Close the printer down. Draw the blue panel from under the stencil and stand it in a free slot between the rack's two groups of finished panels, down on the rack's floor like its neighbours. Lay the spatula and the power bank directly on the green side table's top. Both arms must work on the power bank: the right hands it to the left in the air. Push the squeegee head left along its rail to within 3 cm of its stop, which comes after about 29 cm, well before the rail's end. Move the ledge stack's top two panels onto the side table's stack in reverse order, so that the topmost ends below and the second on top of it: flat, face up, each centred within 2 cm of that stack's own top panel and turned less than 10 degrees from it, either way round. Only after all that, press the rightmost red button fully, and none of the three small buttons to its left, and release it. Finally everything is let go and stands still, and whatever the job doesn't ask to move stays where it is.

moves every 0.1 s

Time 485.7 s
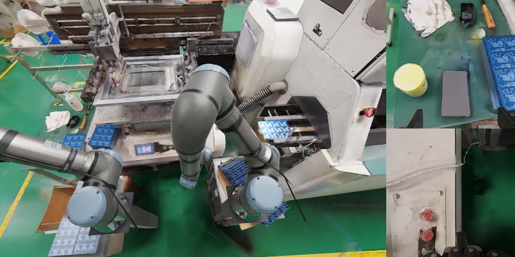C557 R487740360497596527513527405000 L260707340500582558600500499087

R500501500500500500540
R500500500500500500540
R500500500500500500540
R500500500500500500540
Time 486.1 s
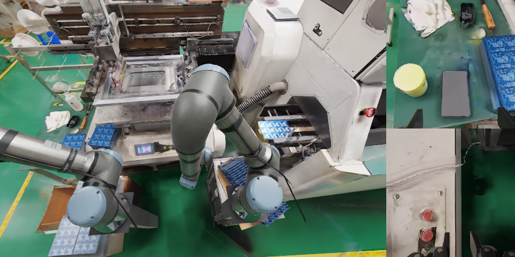C557 R487740360497596527513527405034 L260707340500582558600500499087

R500500500500500500540
R500500500500500500540
R500500500500500500540
R500500500500500500539
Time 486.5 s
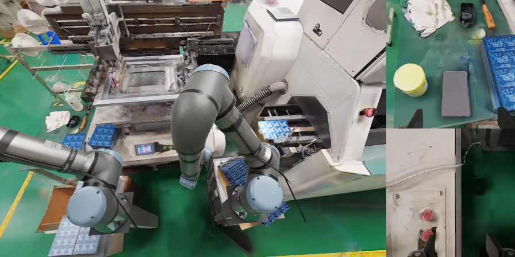C557 R487740360497596527513527405070 L260707340500582558600500499087

R500500500500500500525
R500500500500500500511
R500500500500500500507
hold
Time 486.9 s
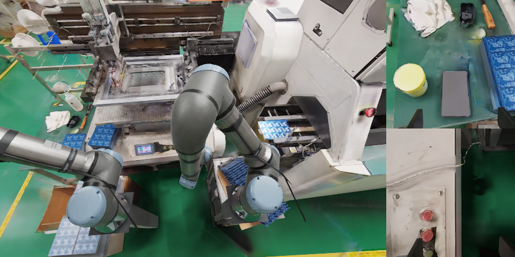C557 R487740360497596527513527405088 L260707340500582558600500499087

hold
hold
hold
hold
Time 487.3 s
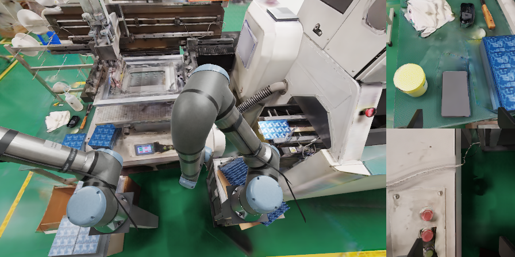C557 R487740360497596527513527405088 L260707340500582558600500499087

hold
hold
hold
hold
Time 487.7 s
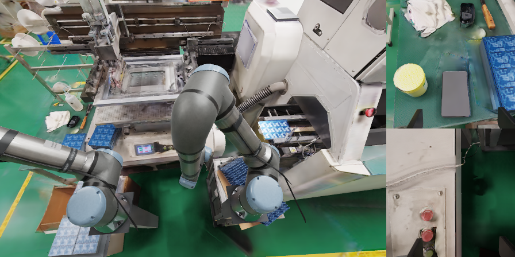C557 R487740360497596527513527405088 L260707340500582558600500499087

hold
hold
hold
hold
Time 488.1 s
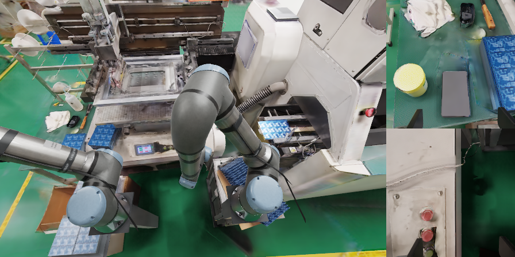C557 R487740360497596527513527405088 L260707340500582558600500499087

hold
hold
hold
hold
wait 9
done
